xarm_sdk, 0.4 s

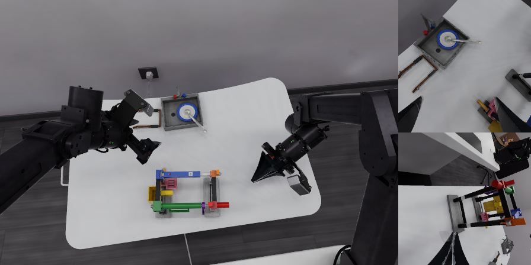R 248 -168 96, -44 79 -42, 26 56 78, 0. L 383 94 156, 27 -55 -79, -78 -60 15, 87. Camera 135 -7 743, 37 -5 -93, -13 -99 0
right.set_servo_cartesian([248.4, -167.6, 96.3, 118.3, -27.0, -164.6])
right.set_gripper_position(0)
left.set_servo_cartesian([382.5, 93.9, 156.0, 169.3, -36.4, -46.0])
left.set_gripper_position(837)

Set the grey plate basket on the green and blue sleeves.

right.set_servo_cartesian([248.3, -167.7, 96.3, 118.3, -27.0, -164.6])
left.set_servo_cartesian([451.7, 203.1, 124.6, 175.3, -24.5, -22.6])
left.set_gripper_position(850)
